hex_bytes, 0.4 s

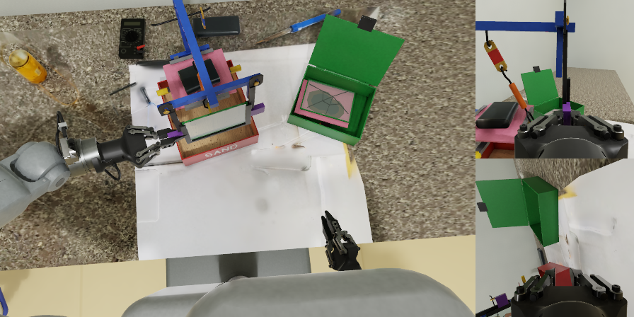R 208 929 87, -26 36 89, -17 90 -41, 25. L -120 806 254, 94 16 32, 33 -4 -94, 11. Camera 1044, 0 97 24, 100 0 0

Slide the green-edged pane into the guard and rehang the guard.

800800800800800800B697A87E680F80880484AFFF
